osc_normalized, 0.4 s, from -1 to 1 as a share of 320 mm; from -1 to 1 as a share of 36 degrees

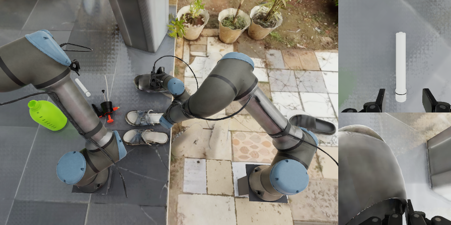R 611 148 241, 66 45 -60, 72 -14 68, 8. L 564 639 279, -1 -1 -100, 69 -73 0, 51. Camera -114 0 1269, 42 5 -91, 5 -100 -3

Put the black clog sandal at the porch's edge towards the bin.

[-0.035, 0.090, 0.007, 0.019, -0.013, 0.087, 1.00, 0.000, 0.000, 0.000, 0.000, 0.000, 0.000, -0.16]
